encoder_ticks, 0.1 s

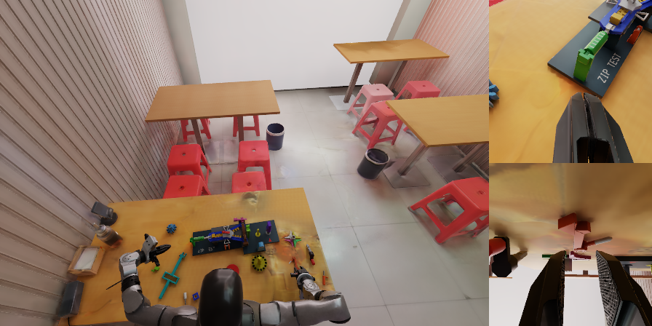R joints 6 -107 57 -25 -88 30 9, 198 -300 33, 69 1 -73, -2 100 -1, 22. L joints -39 81 -35 45 -61 -1 -80, 306 288 131, 50 -71 -50, -78 -62 10, 0. Camera -74 -67 1085, 67 -2 -74, -6 -100 -3
2120,832,2698,1763,1048,2387,2151,22,1603,2967,1644,2556,1359,2042,1142,0

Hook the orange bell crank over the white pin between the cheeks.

2069,914,2665,1830,1020,2289,2160,21,1603,2967,1644,2556,1359,2042,1142,0
